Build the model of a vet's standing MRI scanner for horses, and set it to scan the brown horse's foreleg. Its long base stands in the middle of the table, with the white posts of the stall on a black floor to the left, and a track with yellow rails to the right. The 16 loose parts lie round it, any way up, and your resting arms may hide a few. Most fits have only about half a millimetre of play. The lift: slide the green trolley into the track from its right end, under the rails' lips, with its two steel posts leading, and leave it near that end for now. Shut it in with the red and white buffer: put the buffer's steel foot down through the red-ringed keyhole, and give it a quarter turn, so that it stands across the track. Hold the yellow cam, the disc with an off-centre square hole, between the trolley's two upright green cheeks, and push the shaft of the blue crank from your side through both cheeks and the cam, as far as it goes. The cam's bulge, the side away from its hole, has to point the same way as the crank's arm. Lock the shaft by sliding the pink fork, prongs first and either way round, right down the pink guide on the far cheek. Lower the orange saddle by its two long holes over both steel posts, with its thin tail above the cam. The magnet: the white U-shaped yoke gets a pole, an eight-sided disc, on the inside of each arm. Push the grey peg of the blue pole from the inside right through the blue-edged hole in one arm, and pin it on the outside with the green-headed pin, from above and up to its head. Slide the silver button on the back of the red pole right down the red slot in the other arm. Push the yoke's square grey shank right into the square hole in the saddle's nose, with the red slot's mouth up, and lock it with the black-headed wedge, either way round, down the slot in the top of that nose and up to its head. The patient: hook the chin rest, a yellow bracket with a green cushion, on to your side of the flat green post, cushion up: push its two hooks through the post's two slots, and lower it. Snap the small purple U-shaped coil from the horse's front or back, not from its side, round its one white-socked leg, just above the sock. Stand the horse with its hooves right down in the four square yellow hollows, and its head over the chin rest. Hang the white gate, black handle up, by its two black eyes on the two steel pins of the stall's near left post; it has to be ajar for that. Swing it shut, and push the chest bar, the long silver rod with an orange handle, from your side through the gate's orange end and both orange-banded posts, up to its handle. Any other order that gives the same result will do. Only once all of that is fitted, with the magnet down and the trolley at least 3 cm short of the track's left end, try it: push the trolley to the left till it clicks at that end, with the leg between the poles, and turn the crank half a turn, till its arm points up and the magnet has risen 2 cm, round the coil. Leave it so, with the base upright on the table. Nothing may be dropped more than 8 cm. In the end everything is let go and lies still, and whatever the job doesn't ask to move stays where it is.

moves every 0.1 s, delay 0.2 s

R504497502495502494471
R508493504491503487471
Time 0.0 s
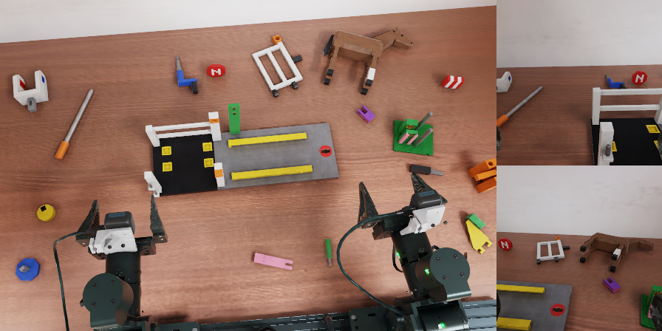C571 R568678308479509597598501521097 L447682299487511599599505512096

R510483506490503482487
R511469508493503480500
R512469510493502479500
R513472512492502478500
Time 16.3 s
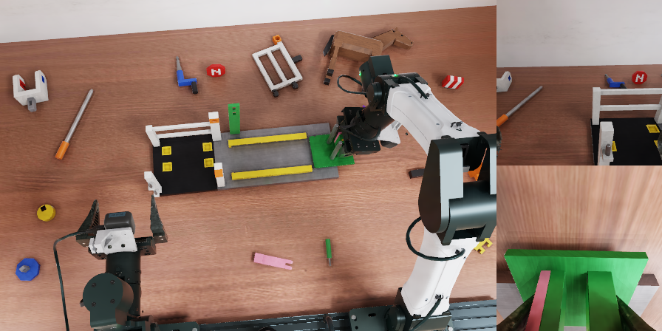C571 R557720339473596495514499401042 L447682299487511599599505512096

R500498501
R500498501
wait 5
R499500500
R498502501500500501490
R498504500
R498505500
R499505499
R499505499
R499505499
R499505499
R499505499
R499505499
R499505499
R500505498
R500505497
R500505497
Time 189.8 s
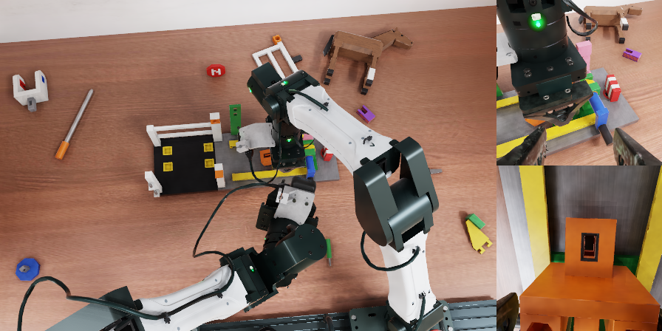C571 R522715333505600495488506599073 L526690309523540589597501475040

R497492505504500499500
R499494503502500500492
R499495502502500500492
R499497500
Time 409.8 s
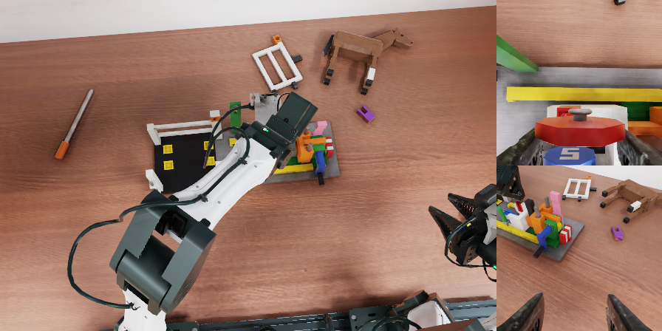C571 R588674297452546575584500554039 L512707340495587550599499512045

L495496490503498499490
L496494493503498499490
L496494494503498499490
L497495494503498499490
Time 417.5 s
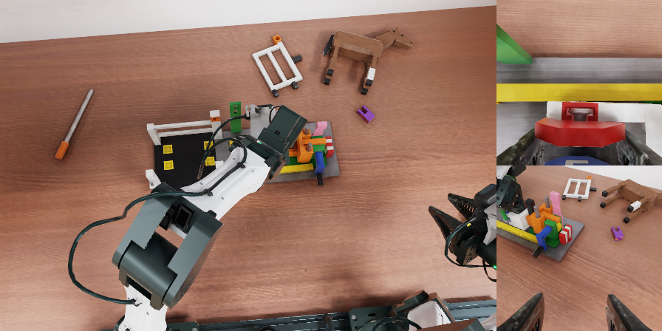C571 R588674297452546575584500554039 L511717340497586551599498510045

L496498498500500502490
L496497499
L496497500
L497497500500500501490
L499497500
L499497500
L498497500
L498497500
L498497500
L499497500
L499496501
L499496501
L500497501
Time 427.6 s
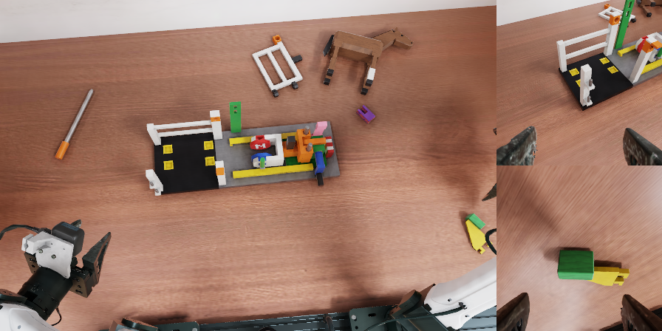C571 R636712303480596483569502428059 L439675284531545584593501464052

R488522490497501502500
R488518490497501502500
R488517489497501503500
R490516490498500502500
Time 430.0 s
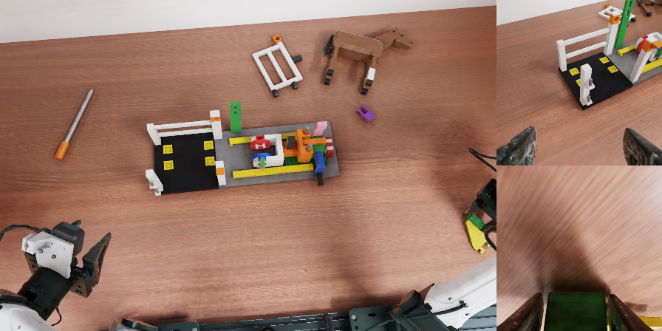C571 R631727299478596481569501427041 L439675284531545583593501464052

hold
R500500500500500500479
R500500500500500500479
R500500500500500500487
R500500500500500500487
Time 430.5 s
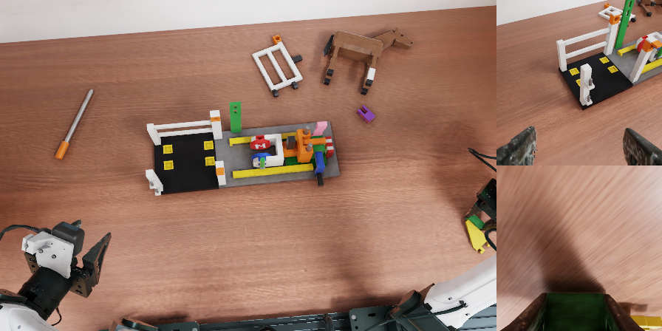C571 R631727299478596481569501427034 L439675284531545583593501464052

R500500500500500500487
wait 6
R500488499 L507508502494504503500
R499476498 L513516504488509506500
R494468508504495500490 L516521505484510509500
R493463522511490498490 L516524504481508510500
R489461534517485497490 L513524506481504512500
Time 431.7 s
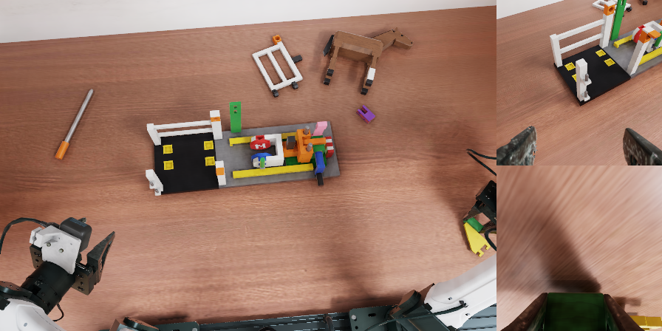C571 R629725296475594477569501427033 L441677285534551579591504458052

R482462538520481498490 L510524507481501514500
R477463536520480499490 L506523515484495515500
R473464533519479500490 L502524521486491517500
R473467528518480501490 L503523526490487514500
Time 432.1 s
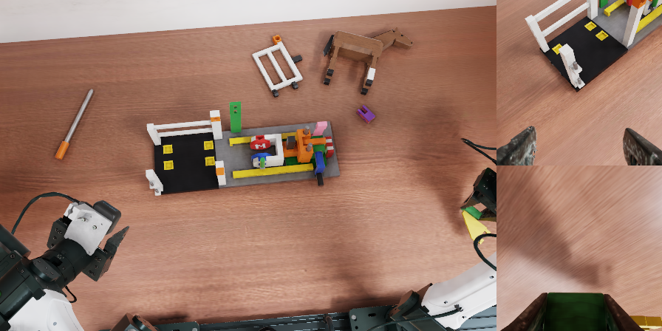C571 R624717304479597485578508438033 L445682290532567567583515446052

R473471523516481502490 L502523529493483512500
R476475518514484502490 L500521526496483510500
R475477515513485502490 L503520526499482507500
R474477513512485502490 L507518527502483506500
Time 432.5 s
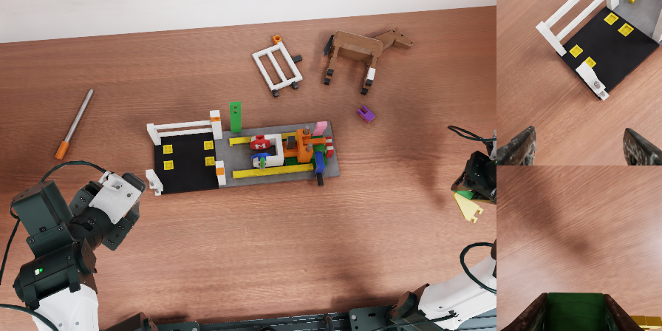C571 R617709312480598496588517456033 L448683302516573567580530448052

R473476512512485502490 L510516528504483505500
R472476511513485502490 L514515525505483503500
R471475510513484502490 L518514523507483501500
R472476509513485502490 L518513520508484500500
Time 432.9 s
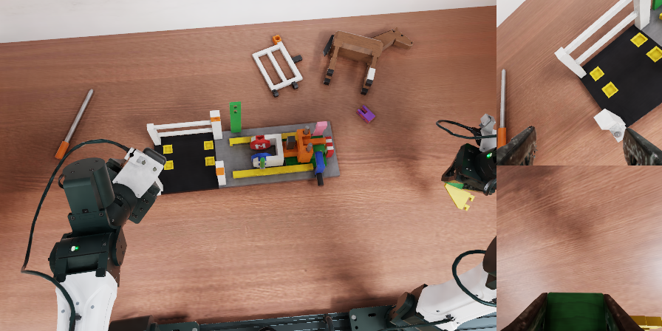C571 R610704316478598503593522471033 L453684315504567574582540459052

R471476509513484503490 L521512516508484498500
R469475507513483503490 L524512512510484497500
R471477506512484503490 L521511508509485496500
R469476505513484503490 L521512503509485494500
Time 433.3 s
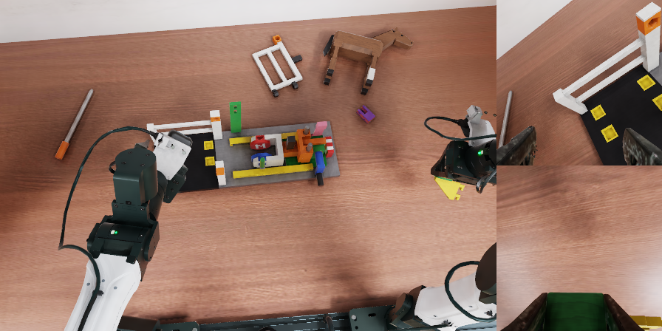C571 R602699319476597509596525488033 L464684325498556583585544472052

R467475504514483503490 L525510501511486492500
R471477503512485503490 L520510497509488494500
R470476502513484503490 L519511492508488492500
R466475501514482503490 L523508489511487490500
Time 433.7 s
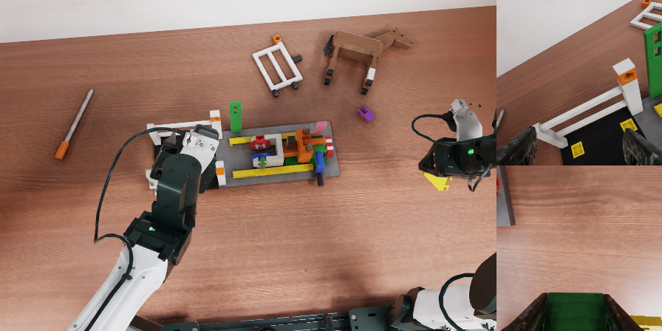C571 R593694320472595515596528506033 L476683329496544590590541485052

R471478500512485503490 L517508489508489492500
R470476499513484503490 L515511484507489490500
R467475498514482504490 L517507482510489487500
R461472496516479504490 L524507475511490484500
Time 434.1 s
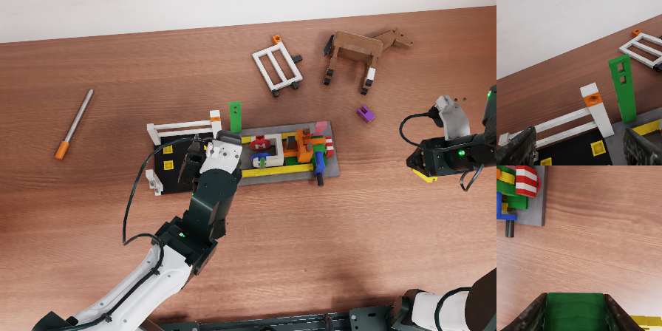C571 R585689321467592520593528523034 L486682329494533594594533494052

R459470495517478504490 L521510471510490483500
R459471493517477505490 L515509469509489482500
R459472493517477505490 L511510468508489482500
R460474493517477506490 L500510477505490488500
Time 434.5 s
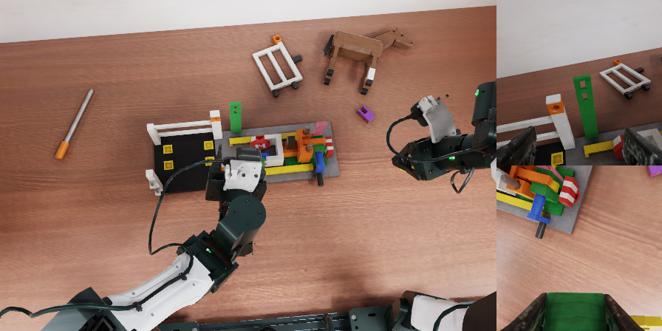C571 R575682320461589525586526544034 L499681323496520598599515501052

R459475494517477506490 L491510486502492495500
R460476494517477506490 L487509492500493499500
R459476494517477507490 L491508493500496500500
R459477495516477507490 L493508493499497501500
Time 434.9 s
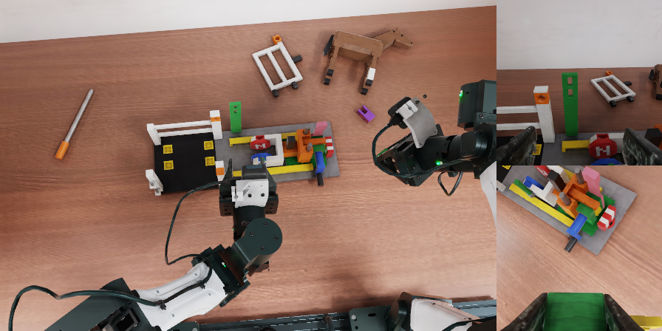C571 R563676319451583527573521565034 L502681318492514599600501507052

R458478495516477508490 L494509493
R457479498515477509490 L495507494
R456480500515477509490 L497505496
R455485505513477510490 L498502498
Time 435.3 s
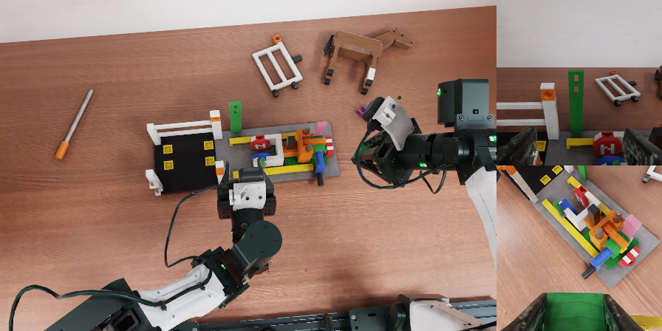C571 R551671318441576526555514582034 L501682317490514599599501510052

R454489509511477510490
R465490508508483508490
R465489511509485508490
R463489516510485509490
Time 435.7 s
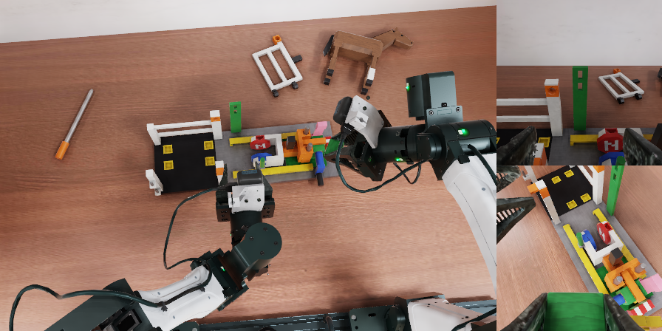C571 R538671320430569519535509593034 L500683316489514598599502511052

R459493517508484509490
R459498516505485509490
R459499515506485509490
R459500515506486509490
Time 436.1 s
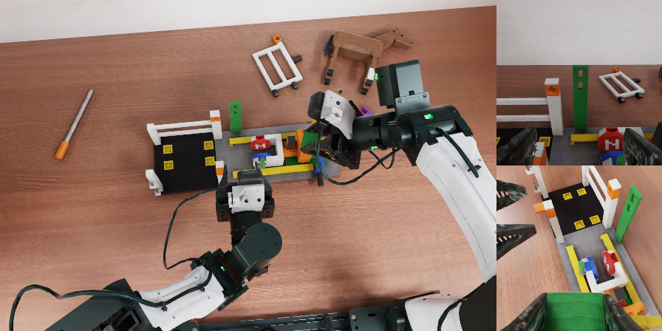C571 R527674325424564512521506598034 L500683316489514598599502511052

R459503513505486509490
R459505511504487509490
R459505509504487508490
R471497505504490507490
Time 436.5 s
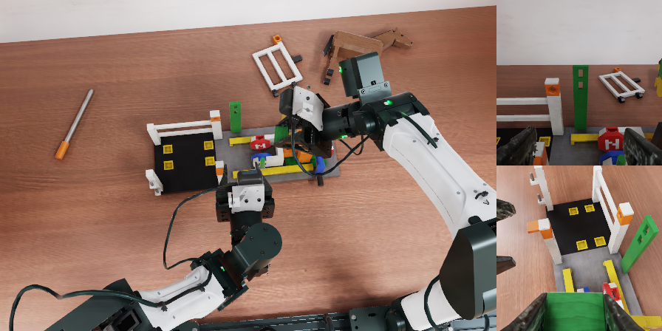C571 R515680330420560504508504600034 L500683316489515598599502511052

R474496504504491507490
R475495504505492508490
R473498503504491507490
R476499501502492506490
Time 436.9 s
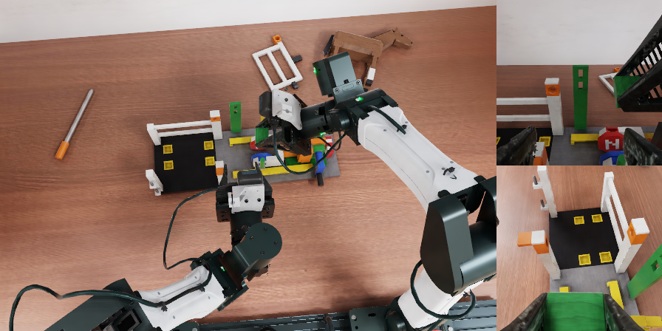C571 R506686331418557497499503600034 L500683316489515598599502511052

R479495502503493506490
R482492503504494506490
R486489502504495506490
R488489504503496505490
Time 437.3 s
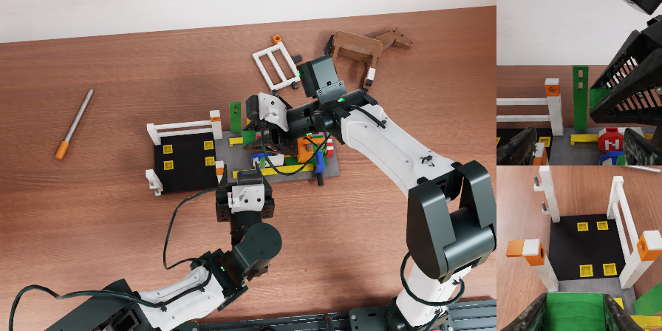C571 R501690331417555492493504600034 L500683316489514598599502511052

R488489506503496505490
R487490507503495505490
R487490506503495505490
R488490506503495505490
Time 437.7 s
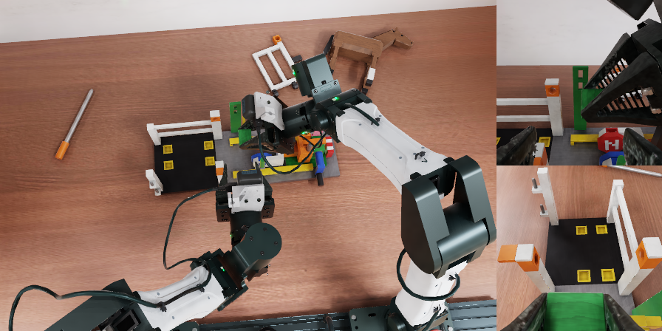C571 R499691333416554492492503600034 L500683316489514598599502511052

R490489503502496504490
R491488501502497504490
R492487500502497504490
R493487500502497504490
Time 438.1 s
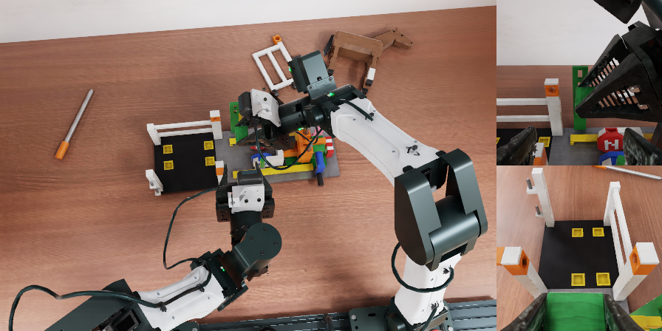C571 R497692334416553491490502599034 L500683316489514598599502511052

R493487500502497504490
R493488500502497504490
R494490500502497503490
R497494499
R499497500
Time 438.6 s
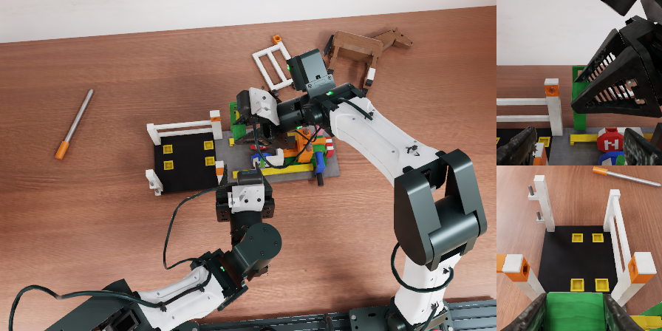C571 R496690334415551490489501599034 L500683316489514598599502511052

hold
hold
hold
hold
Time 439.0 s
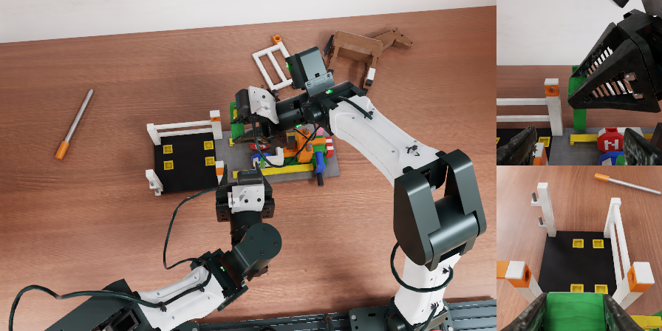C571 R495688334414550489487500599034 L500683316489514598599502511052

R502501501499501500490
R503502501499502499490
R503502504
R504502506
R503502506
R504501505
R504500504
R504500504
